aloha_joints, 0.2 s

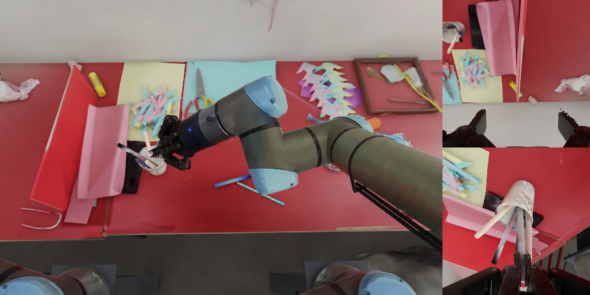R joints 106 -89 133 -149 -41 -89, 318 122 169, -6 76 -64, -93 -27 -23, 6. L joints 73 -126 113 -103 -83 -14, 372 380 406, 45 1 -89, 1 100 1, 87. Camera 70 -22 754, 41 -1 -91, -2 -100 1
[1.268, -2.200, 1.964, -1.794, -1.441, -0.243, 1.00, 1.852, -1.548, 2.324, -2.604, -0.722, -1.552, 0.07]

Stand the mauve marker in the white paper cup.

[1.268, -2.200, 1.964, -1.794, -1.441, -0.243, 1.00, 1.853, -1.506, 2.345, -2.663, -0.722, -1.553, 0.00]
